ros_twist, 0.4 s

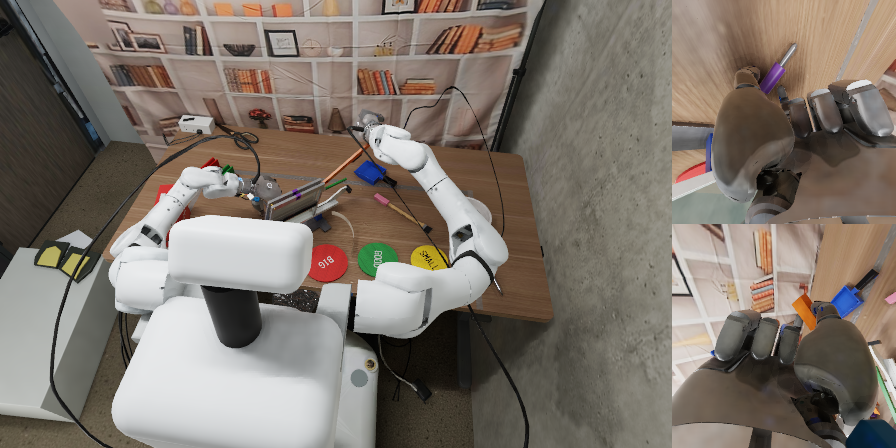R 695 -173 294, 64 -52 -56, -72 -66 -21, 18, tips -61 -152 229, -58 -179 229, -31 -148 132, -10 -150 128, 9 -157 121. L 586 184 16, 24 22 -94, 68 -73 0, 38, tips -61 146 218, -61 196 219, -28 156 122, -8 158 118, 12 163 109. Camera -287 -155 1106, 61 7 -79, 11 -99 0

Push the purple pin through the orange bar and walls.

right_twist: {linear: {x: 0.000, y: 0.000, z: 0.000}, angular: {x: 0.00, y: 0.00, z: 0.00}}
right_gripper: {position: 0.000}
right_thumb: {thumb_x: 0.000, thumb_y: 0.000, thumb_z: 0.000}
right_index: {index_x: 0.000, index_y: 0.000, index_z: 0.000}
right_middle: {middle_x: 0.000, middle_y: 0.000, middle_z: 0.000}
right_ring: {ring_x: 0.000, ring_y: 0.000, ring_z: 0.000}
right_little: {little_x: 0.000, little_y: 0.000, little_z: 0.000}
left_twist: {linear: {x: 0.001, y: 0.001, z: -0.002}, angular: {x: 0.01, y: 0.01, z: 0.01}}
left_gripper: {position: 0.000}
left_thumb: {thumb_x: 0.017, thumb_y: 0.032, thumb_z: -0.011}
left_index: {index_x: 0.010, index_y: -0.027, index_z: -0.006}
left_middle: {middle_x: 0.000, middle_y: 0.000, middle_z: 0.000}
left_ring: {ring_x: 0.000, ring_y: 0.000, ring_z: 0.000}
left_little: {little_x: 0.000, little_y: 0.000, little_z: 0.000}
